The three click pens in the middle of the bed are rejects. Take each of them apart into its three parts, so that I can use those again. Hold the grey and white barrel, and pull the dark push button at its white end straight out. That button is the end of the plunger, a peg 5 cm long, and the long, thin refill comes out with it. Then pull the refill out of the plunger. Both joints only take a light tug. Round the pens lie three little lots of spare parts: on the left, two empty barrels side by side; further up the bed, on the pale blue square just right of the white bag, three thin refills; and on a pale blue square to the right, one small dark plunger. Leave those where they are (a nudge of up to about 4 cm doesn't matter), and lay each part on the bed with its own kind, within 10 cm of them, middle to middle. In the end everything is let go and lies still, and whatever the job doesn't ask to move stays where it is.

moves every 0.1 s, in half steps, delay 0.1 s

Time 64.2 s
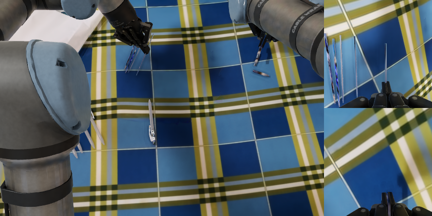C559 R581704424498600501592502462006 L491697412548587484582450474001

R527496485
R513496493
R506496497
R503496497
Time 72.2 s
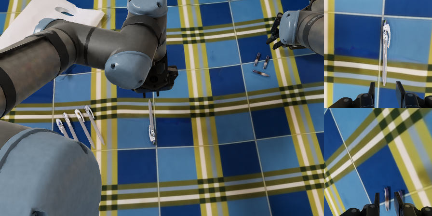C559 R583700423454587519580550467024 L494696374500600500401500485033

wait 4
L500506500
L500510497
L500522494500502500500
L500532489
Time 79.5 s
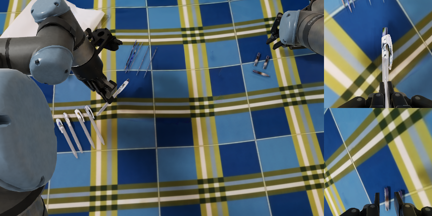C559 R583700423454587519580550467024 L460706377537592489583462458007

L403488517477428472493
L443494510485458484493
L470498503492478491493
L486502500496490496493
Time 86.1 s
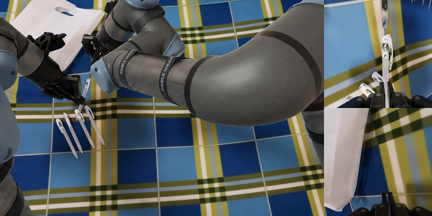C559 R452704408450587507586550489006 L447704372550586494586449489007

R510502551 L493500452
R510502551 L493500452
R510502551 L493500452500500503493
R510502551 L490500452500498506493
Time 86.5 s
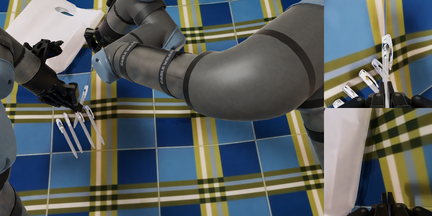C559 R452704415450587507586550489006 L446704366550586494586449489007

R513502548 L484502454498488513493
R516502546 L479504457497478520493
R519502540500504500495 L474506458495470527493
R523502536 L471506461495464530493
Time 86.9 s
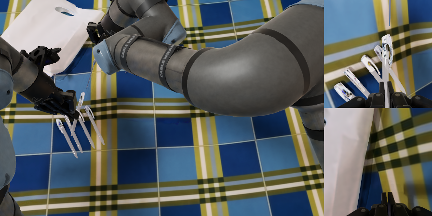C559 R454704421450587507586550489006 L444704360546589495589454495007

R526502533500506500495 L470508462495460532493
R529502531500508500495 L470508462493458534493
R532502531500508500495 L469508461495458535493
R532502531500508500495 L469508461493458537493
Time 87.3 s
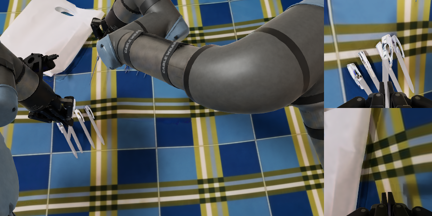C559 R456704424450586508585550487006 L441705356533594500594467511007

R532500531500508500495 L469506461493458537493
R532500531500508500495 L467506462493458537493
R532500531500508500495 L467506462493458537493
R532500531500508500495 L467506462495458535493
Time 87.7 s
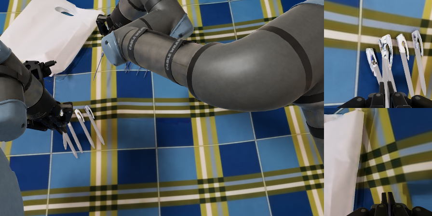C559 R460704428451586509585550484006 L437706351518598501594482528007

R533502529499508499495 L468510464493460534493
R533502529499508499495 L470512465495462532493
R533502529499508499495 L478518474495470524493
R533502529500508500495 L485526481497478517493
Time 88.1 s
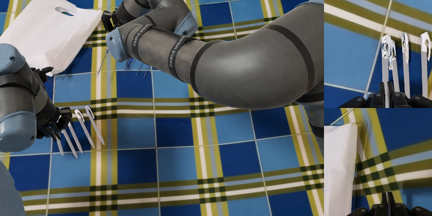C559 R463704431451587511585550481006 L433708347505600500590496544007

R533502529500508500495 L492528488498488510493
R533502529500508500495 L496530493500494506493
R532500531500508500495 L499524496500496503514
R532500531500508500495 L500520497501498501509
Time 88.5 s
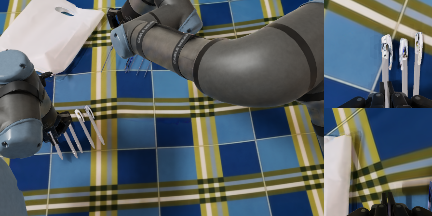C559 R467704434451587512584550479006 L432710345501600500588499548007

R532500531500508500495 L501514499500500500509
R532500531500508500495 L500510500500500500509
R532500528500508500495 L500500500500500500508
R530500526500506500495 L500494500
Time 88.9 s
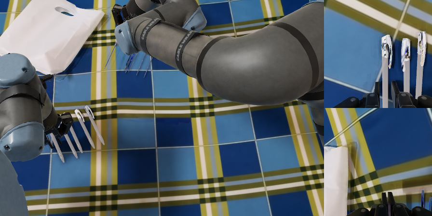C559 R470704438452586514583550476006 L432712345500600500587500549016

R525500523 L500492500
R522498520 L500484500500500500509
R518496519 L500480500500500500509
R516494517500502500495 L501478501500500500509
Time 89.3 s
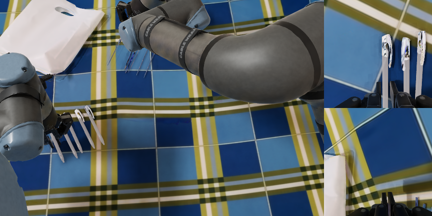C559 R473704440452586515583550475006 L432711345500600500587500549016

R514492517 L501476501500500500509
R512494513 L500482503500500500505
R514488517 L500476503
R515484522 L500468503
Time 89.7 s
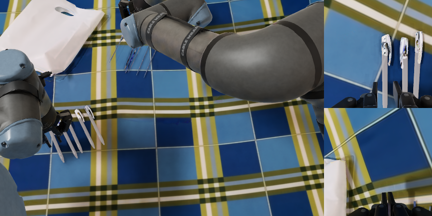C559 R474703442452586515583550474006 L432708345500600500587500549025

R518480525 L500464500
R518478527 L500460500
R515482522 L500468500
R512488516 L501476501
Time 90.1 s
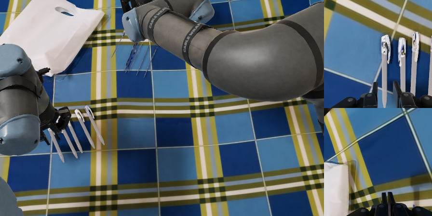C559 R476700445452586515583550474006 L432704345500600500587500549025

R510492510 L500486503
R507496507 L500492503
R504500504 L500496503
hold
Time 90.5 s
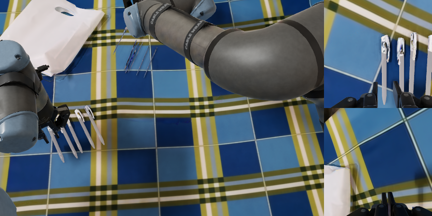C559 R477699446452586515583550474006 L432703345500600500587500549025

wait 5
L501498504
L505494523499506496500
L513488551499514493500
L520484585496522487500
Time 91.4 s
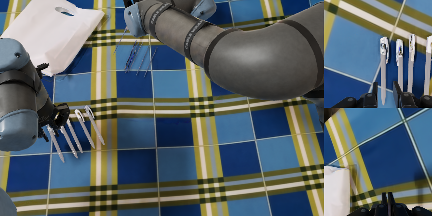C559 R477699446452586515583550474006 L432702347501600500588499548025

L531478620496532482500
L541474651496540476500
L552470677497546470500
L562470697497552467500
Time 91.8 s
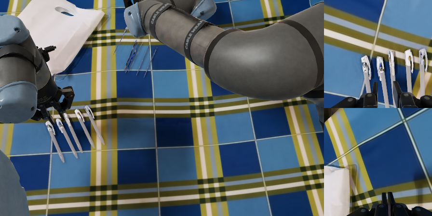C559 R477699446452586515583550474006 L436699362509600498593493535025

L572470710500556465500
L582474714500558462500
L589478713503558459500
L595484705503558459500
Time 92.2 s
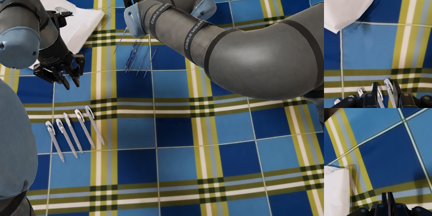C559 R477699446452586515583550474006 L444695387523597494597478513025

L597490692505556459500
L597496675507552461500
L595500655507548463500
L588504634507542466500
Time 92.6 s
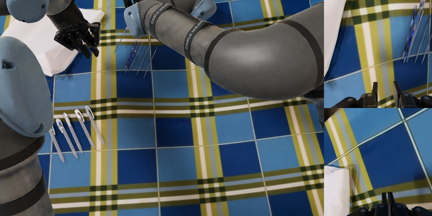C559 R477699446452586515583550474006 L456693410537592489592462491025

L578506611507536469500
L566506587506528475500
L549506561505520482500
L531506539503514489500
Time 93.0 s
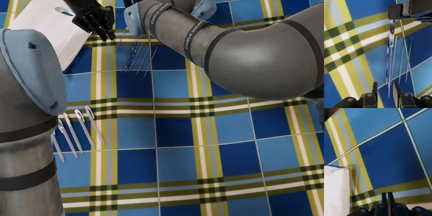C559 R477699446452586515583550474006 L465694423546588486585452477025

L518504522502508493500
L510504510
L504504504
L501504501
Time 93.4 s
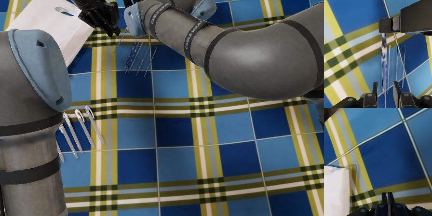C559 R477699446452586515583550474006 L467694426548587485583450474025

hold
hold
hold
hold
hold
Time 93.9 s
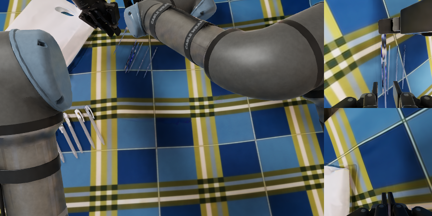C559 R477699446452586515583550474006 L467694426548586485582450473025

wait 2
L503504497
L506510497
L511518495
L517524495
L517524495
L517526495
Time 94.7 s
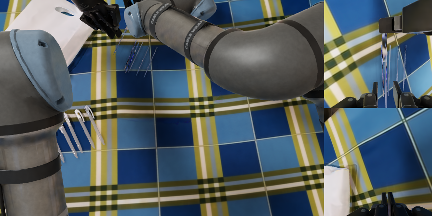C559 R477699446452586515583550474006 L468696426548586485582450474025

L517528495
L514522495
L513520496
L511516497
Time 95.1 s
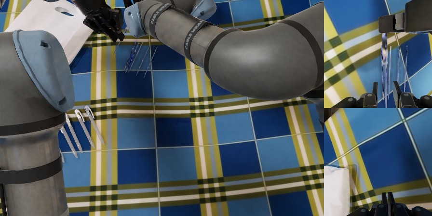C559 R477699446452586515583550474006 L470699425548586485582450474025

L509514497
L509510497
L506506497500500500476
L504504499500500500476
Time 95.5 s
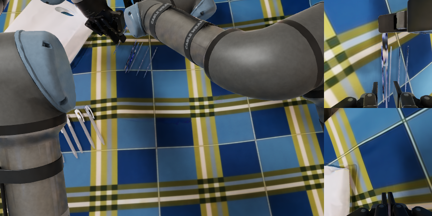C559 R477699446452586515583550474006 L471700425548586485582450474025

L501502499500500500476
hold
R500498500 L501500499500500500483
R501498501 L500498497
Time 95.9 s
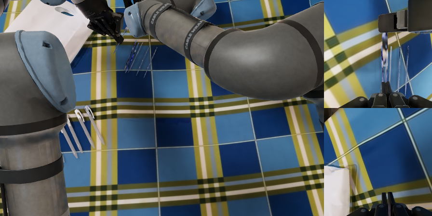C559 R477699446452586515583550474006 L471701425548586485582450474001

R503492509 L499492490
R505486517 L495486483
R508478526 L494478476
R510476531 L489472471
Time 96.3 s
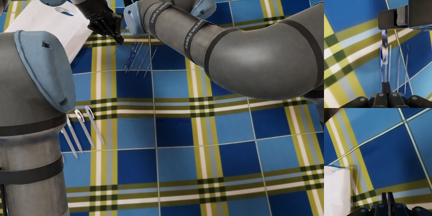C559 R477698447452586515583550474006 L471700423548586485582450474001

R511482529 L488474473
R511484526 L489476477
R508492517 L492482483
R507498510 L493486490
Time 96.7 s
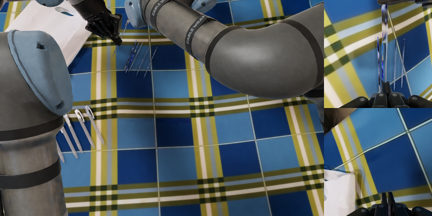C559 R478695450452586516582550474006 L470698420548586485582450474001

R505502506 L496490496
R504504504 L496492498
R504506502 L496494501
R503506500 L496494501
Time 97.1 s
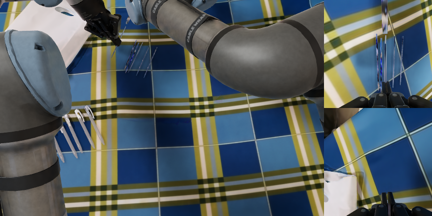C559 R478694451452586516582550474006 L470697419548586485582450474001

R503506500 L496496501
R503506500 L499496501
R500504500
hold
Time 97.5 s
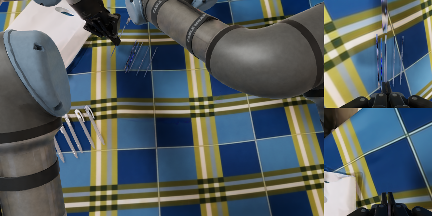C559 R479695451452586515583550474006 L469697419548586485582450474001

hold
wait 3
R552504503499504493495
R688516501498508474495
R871532476493514452495
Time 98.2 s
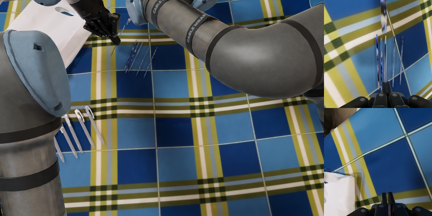C559 R480696451453587515583549474006 L469696420548587485582450474001

R849524476494512456495
R778518474494510464495
R864522422487510454495
R782516431488508464495
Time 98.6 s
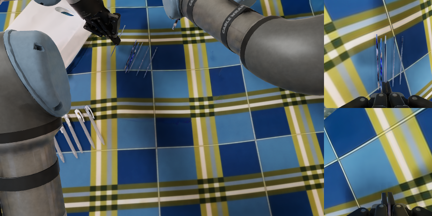C559 R521700449471595515589532468006 L469696420548587485582450474001

R724512440491506473495
R810514383481506463495
R742510401484504471495
R695506418486504477495
